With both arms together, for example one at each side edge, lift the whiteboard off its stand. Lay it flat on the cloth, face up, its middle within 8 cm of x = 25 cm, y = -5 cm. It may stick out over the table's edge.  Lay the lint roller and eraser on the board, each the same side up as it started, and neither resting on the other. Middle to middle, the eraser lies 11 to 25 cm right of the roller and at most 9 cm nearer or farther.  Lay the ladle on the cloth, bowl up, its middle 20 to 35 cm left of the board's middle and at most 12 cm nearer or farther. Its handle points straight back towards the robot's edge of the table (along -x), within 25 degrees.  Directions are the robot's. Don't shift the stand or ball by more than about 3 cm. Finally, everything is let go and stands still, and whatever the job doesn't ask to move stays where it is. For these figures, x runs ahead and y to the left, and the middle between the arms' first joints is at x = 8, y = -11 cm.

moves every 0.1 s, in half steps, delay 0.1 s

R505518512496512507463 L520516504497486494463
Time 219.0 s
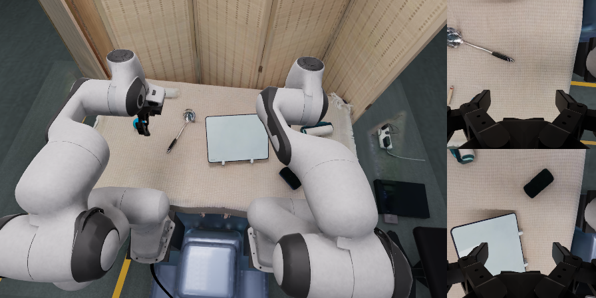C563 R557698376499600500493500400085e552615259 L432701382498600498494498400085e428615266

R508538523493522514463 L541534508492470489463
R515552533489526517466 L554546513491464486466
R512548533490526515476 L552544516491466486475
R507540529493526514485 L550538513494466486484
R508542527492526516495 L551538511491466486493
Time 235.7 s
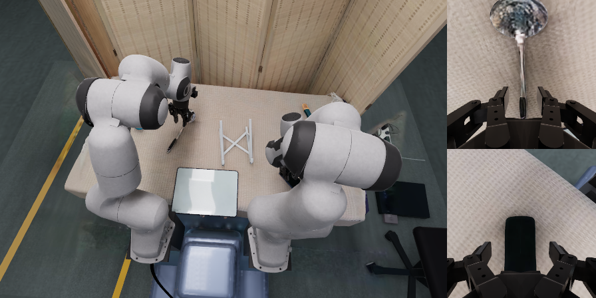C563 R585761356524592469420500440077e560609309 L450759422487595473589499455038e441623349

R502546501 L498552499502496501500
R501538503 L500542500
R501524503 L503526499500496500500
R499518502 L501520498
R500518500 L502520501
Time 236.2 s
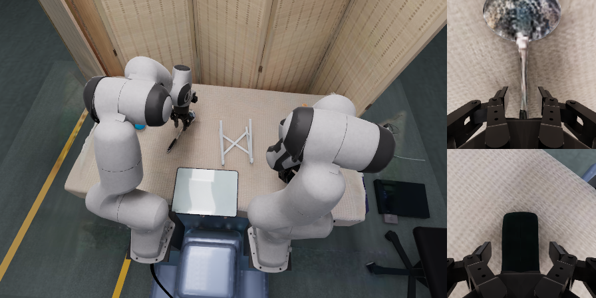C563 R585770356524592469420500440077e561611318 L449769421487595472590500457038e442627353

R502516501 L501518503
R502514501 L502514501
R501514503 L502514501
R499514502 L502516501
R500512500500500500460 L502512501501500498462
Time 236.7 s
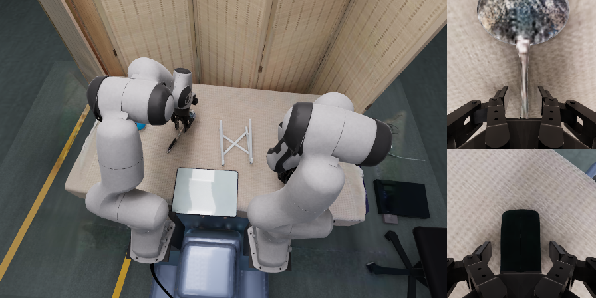C563 R586773356524592469420500440077e562613322 L449773422487595473590500457038e442629355

R502508501500500500460 L502508501501500498462
R502504501500500500460 L502502501501500498465
R499502502500500500460 L501498498501500498474
R497502501500500500460 L502500496501500498483
R498502499500500500460 L501498498502498501491
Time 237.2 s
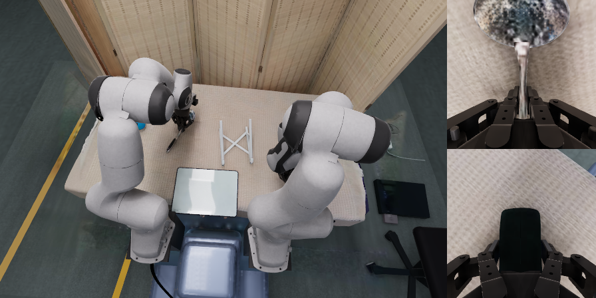C563 R586774356524592469420500440053e562613323 L449773422487595473590500457009e442629355

R498502499500500500460 L501498498500498500491
R489482499500500500460 L497478494500500500491
R481462497 L491456486
R475444496500502500490 L488440480501498498491
R476444494 L488442480
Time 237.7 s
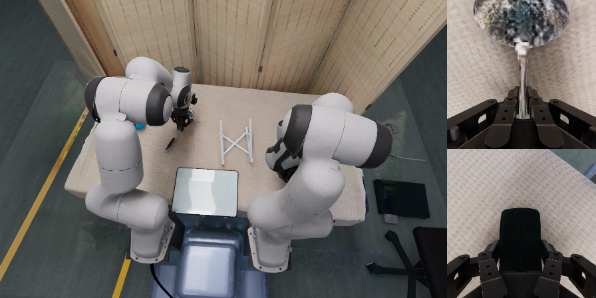C563 R583767356524592469420501440053e561611318 L448766420487595473591500458009e442626352

R486472497 L493472487
R494492499 L498494495
R498506499 L504504497
hold
hold
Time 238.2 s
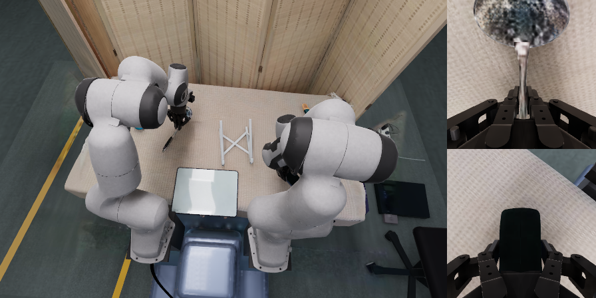C563 R582764355524592469420500440053e559609310 L447763418488595473591500458009e440623348

hold
hold
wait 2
R473488495500510500490 L486490479500496500491
R448474491500516500490 L470478462500492500491
R428470487499518502490 L460476447500490500491
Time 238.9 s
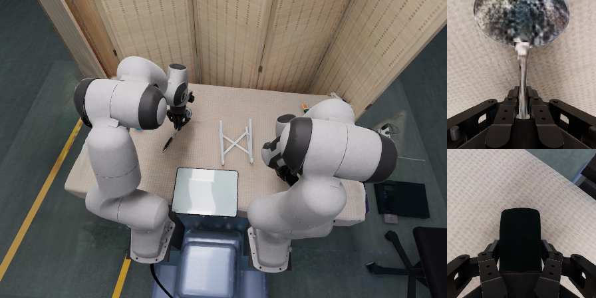C563 R577762355522592467416500445053e558609309 L445761415489595472592500461009e439621345

R428476487500518500490 L461482450502490501491
R432492487499518502490 L465496450502490501491
R431494489500518500490 L464498449500490500491
R430496488500520500490 L459498449500490500491
R432496487498518499490 L461498450500490500491
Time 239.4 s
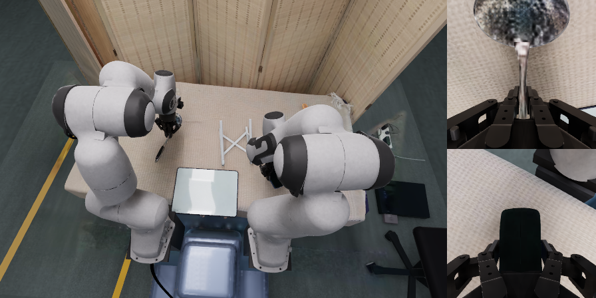C563 R559759352515592464408500461053e554607302 L435759401492595471595499470009e434615335

R432498487498518499490 L464500449502490501491
R431500489500518500490 L462502448502490501491
R431500489500518500490 L458500451502492501491
R430500488500518500490 L459502449500492500491
R431502489500518500490 L461502450500490500491
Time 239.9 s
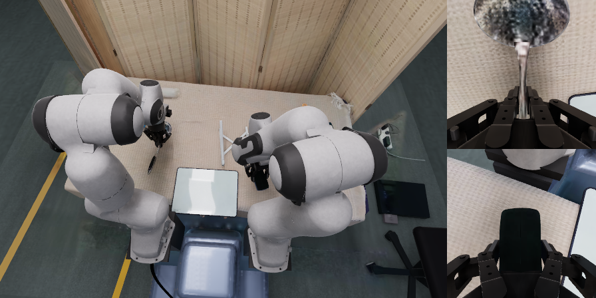C563 R542759349509592462403500477053e551607302 L426759388494595471598499479009e430611327

R431502489500518500490 L461504450502490501491
R431504489499518502490 L461506450502490501491
R431506489499518502490 L463510451502492501491
R431512489500520500490 L462514453500492500491
R433518490500518500490 L462518453499490502491
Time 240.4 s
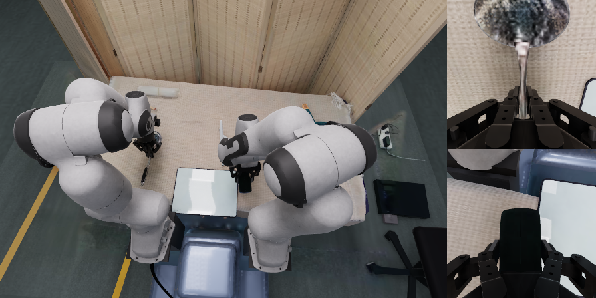C563 R525760346502592461400500494053e548608304 L416761375497596471599499488009e426609320

R460512495500510500490 L476512472
R468516497500510500490 L483516480502496501491
R472520497500512500490 L486520484
R463526492500510500490 L480526474500496500491
R476516494 L484516487
